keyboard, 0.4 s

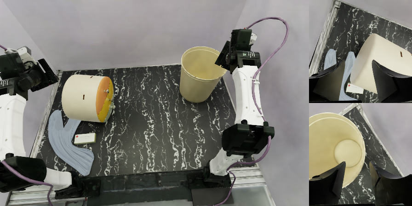R 330 559 549, 32 62 72, 87 10 -48, 54. L -463 566 467, -17 59 79, 92 -19 34, 61. Camera 869, 0 85 52, 100 1 0

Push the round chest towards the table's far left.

R> a48 r1 s6 i1 q5 j1 L> a28 f26 w24 k6 e3 l5 x20
